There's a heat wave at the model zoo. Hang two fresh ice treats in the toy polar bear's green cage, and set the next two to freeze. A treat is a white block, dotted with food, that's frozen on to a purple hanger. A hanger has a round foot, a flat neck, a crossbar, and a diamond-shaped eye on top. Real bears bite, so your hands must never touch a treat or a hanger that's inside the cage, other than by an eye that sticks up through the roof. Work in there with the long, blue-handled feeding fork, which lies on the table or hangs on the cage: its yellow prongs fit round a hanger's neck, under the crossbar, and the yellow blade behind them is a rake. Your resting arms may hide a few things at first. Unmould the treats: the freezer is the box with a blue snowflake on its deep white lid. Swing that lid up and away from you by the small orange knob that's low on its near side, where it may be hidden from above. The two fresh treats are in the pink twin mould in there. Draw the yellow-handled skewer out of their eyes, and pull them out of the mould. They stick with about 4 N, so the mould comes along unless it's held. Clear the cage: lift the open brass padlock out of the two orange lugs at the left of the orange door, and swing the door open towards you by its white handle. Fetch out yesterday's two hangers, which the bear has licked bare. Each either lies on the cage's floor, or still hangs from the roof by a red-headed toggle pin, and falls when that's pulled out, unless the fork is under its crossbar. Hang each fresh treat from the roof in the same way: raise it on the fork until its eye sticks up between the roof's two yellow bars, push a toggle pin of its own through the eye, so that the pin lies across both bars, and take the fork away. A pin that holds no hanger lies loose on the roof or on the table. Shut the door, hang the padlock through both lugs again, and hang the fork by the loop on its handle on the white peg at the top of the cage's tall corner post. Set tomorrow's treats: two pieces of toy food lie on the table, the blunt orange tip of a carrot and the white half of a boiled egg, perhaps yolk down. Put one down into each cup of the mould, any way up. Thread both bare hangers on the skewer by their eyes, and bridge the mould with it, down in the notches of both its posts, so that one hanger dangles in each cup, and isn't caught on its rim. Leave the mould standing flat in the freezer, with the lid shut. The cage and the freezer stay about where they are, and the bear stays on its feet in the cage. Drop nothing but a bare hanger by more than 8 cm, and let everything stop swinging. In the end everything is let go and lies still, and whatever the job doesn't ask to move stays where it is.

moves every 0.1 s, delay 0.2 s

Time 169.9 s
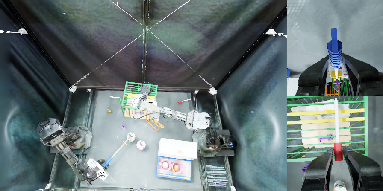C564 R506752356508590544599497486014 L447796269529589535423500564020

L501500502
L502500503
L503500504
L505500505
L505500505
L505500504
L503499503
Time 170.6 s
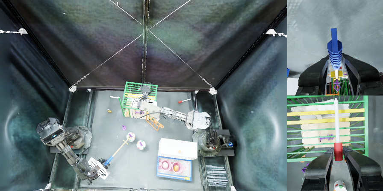C564 R506752356508590544599497486014 L448796271529589535423500564020

L501499501
hold
hold
hold
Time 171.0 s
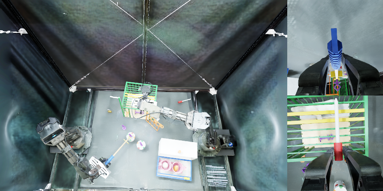C564 R506752356508590544599497486014 L449796272529589535423500564020

L502494501
L503488503
L505478504
L506471503
L518472507499493498490
L528477513500488498490
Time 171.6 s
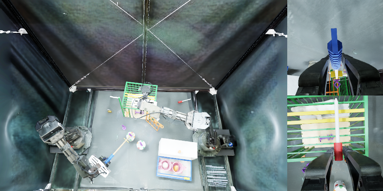C564 R506752356508590544599497486014 L449791274528589535424499565020

L527484514500489498490
L529488515500489499490
L532488515500488499490
L529489514500489498490
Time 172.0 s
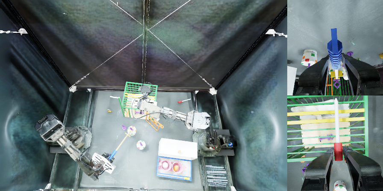C564 R506752356508590544599497486014 L456785279525589539417499555020

L531488515501488498490
L533487516501488499490
L530488515501490499490
L527491521500491499490
